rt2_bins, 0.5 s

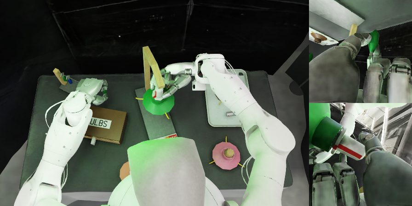R 459 5 326, -71 63 -31, -70 -69 20, 45, tips -52 -67 200, -49 -122 200, -26 -78 97, -6 -80 91, 13 -86 81. L 540 231 170, 24 -25 -94, 97 16 20, 11, tips -41 87 191, -42 108 192, -25 79 97, -4 81 92, 15 86 82. Camera 48 38 1169, 40 -2 -92, -3 -100 0

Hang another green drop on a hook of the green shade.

0 128 128 128 128 128 128 126 128 128 128 128 128 128 128 128 128 128 128 128 128 128 128 93 51 154 121 134 124 247 128 128 128 128 128 128 128 128 128 128 128 128 128 128 128
